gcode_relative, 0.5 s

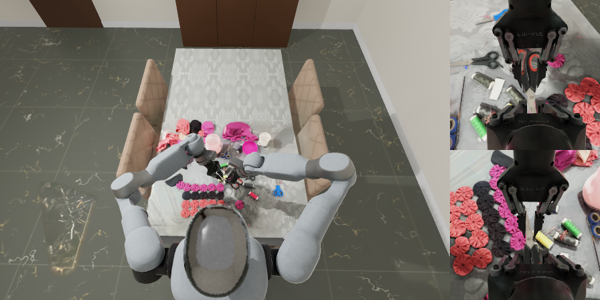R 451 -21 93, 14 39 -91, 94 -34 0, 27. L 461 10 88, -18 -46 -87, -93 36 0, 16. Camera -81 -20 1306, 51 1 -86, 2 -100 0

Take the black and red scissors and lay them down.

T1 G91 G1 X-1.3 Y-1.9 Z5.1 A0.1 B0.1 C0.1 S44.2
T2 G91 G1 X0.2 Y-0.1 Z-0.3 A0.0 B-0.1 C-0.2 S0.0
